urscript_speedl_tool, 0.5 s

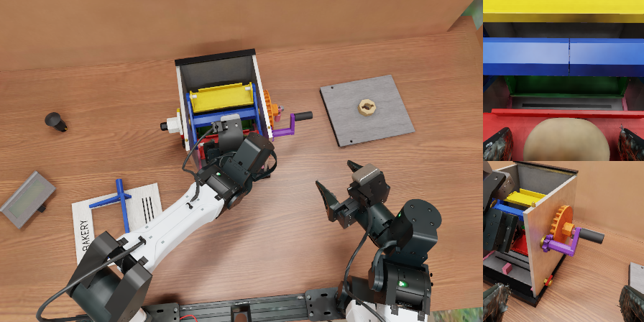R 183 677 210, -49 28 82, 85 -6 53, 69. L -40 788 332, -14 63 76, 98 0 18, 69. Camera 947, -1 94 34, 100 1 0

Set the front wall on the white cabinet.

speedl(in_tool([0.000, 0.000, 0.000, 0.00, 0.00, 0.00]), a=5) # right
rq_move(62) # right
speedl(in_tool([-0.011, -0.008, -0.099, 0.00, -0.06, -0.03]), a=5) # left
rq_move(76) # left
